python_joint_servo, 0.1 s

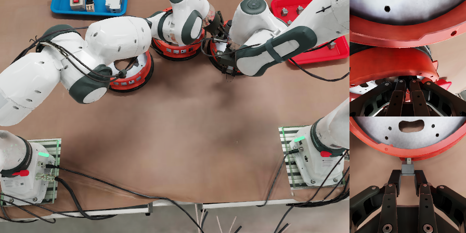R joints 38 -1 6 -154 0 154 65, 293 -236 68, 0 1 -100, -36 -93 -1, 24. L joints -62 65 8 -60 -40 154 -108, 472 -245 50, 13 -55 -83, 96 -13 24, 0. Camera -249 8 1085, 34 -2 -94, -7 -100 0
right.servo_j([0.658, -0.012, 0.108, -2.696, 0.003, 2.686, 1.138])
right.gripper.move(0.024)
left.servo_j([-1.082, 1.134, 0.141, -1.048, -0.706, 2.694, -1.878])
left.gripper.move(0.000)

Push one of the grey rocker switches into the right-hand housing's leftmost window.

right.servo_j([0.651, -0.003, 0.101, -2.690, -0.002, 2.680, 1.128])
right.gripper.move(0.000)
left.servo_j([-1.081, 1.122, 0.134, -1.112, -0.709, 2.689, -1.858])
